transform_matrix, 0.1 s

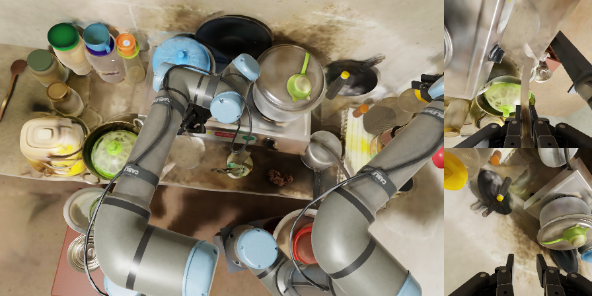R 343 -684 500, 63 21 -75, -37 93 -5, 33. L 407 -39 263, -16 56 -81, -99 -12 11, 12. Camera 76 9 1203, 25 -16 -96, -21 -97 11
right matrix: -0.680 -0.375 0.631 0.343 -0.312 0.926 0.213 -0.684 -0.664 -0.052 -0.746 0.500; gripper: 0.033
left matrix: 0.035 -0.987 -0.155 0.407 -0.817 -0.118 0.565 -0.039 -0.576 0.107 -0.811 0.263; gripper: 0.012

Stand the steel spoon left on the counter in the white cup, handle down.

right matrix: -0.680 -0.375 0.631 0.343 -0.312 0.926 0.213 -0.684 -0.664 -0.052 -0.746 0.501; gripper: 0.032
left matrix: 0.084 -0.992 -0.091 0.369 -0.784 -0.122 0.609 -0.100 -0.615 0.020 -0.788 0.257; gripper: 0.000
